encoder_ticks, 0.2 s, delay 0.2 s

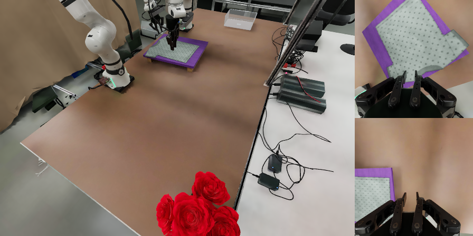R joints 24 -22 8 -140 3 117 24, 345 -318 292, -1 -2 -100, 9 -100 1, 36. L joints 32 -8 -127 -127 9 125 -71, 7 23 184, 25 9 -96, -46 -87 -20, 32. Camera 816 -1091 779, -30 50 -81, 87 49 -2
2320,1797,2135,450,2080,3375,2321,36,2412,1952,605,603,2156,3471,1244,32

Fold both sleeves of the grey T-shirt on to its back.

2401,1708,2222,293,2151,3455,2415,36,2418,2152,630,448,2294,3514,1091,32
